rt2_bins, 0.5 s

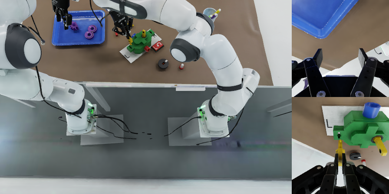R 350 106 153, -37 -35 -86, 69 -73 0, 10. L 392 462 192, -28 31 -91, -74 -67 0, 68. Camera -281 14 1001, 31 -1 -95, 1 -100 1

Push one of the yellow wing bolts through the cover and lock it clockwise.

0 128 128 127 128 129 129 255 128 128 128 128 128 128 61
